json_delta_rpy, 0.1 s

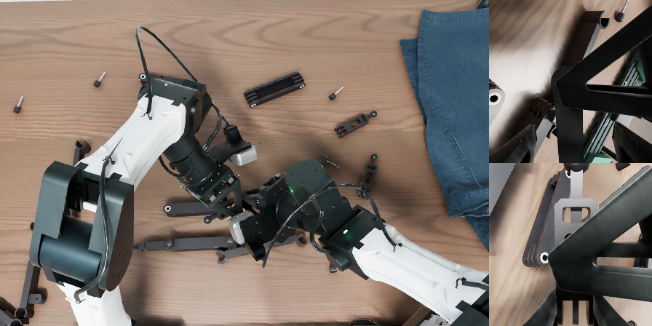R 250 27 98, 35 72 -60, 69 23 69, 21. L 236 59 106, -47 -47 -74, -53 -52 67, 52. Camera 30 19 907, 34 1 -94, -2 -100 -2

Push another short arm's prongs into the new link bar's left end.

{"right": {"grip": 0.11}, "left": {"position": {"x": 0.2, "y": -0.2, "z": -0.4}, "grip": 0.49}}
